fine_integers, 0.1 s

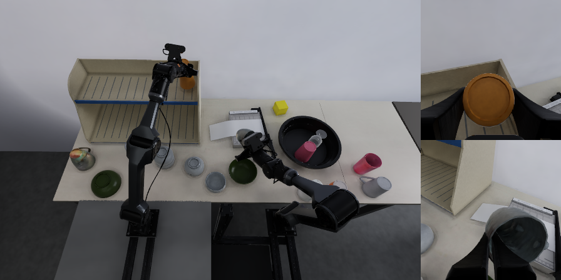R 309 -136 189, 77 41 -48, 51 -85 10, 3. L 586 129 374, 81 -23 -54, -28 -96 -2, 58. Camera -181 33 1017, 52 -2 -86, -1 -100 2
30879,-13625,18950,-24364,-7537,-14839,342,58641,12883,37369,26281,-3976,14438,5751

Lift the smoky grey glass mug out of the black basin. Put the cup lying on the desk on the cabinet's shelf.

30193,-11257,20210,-22777,-7553,-15990,0,59753,12725,36278,26130,-3726,14543,1620
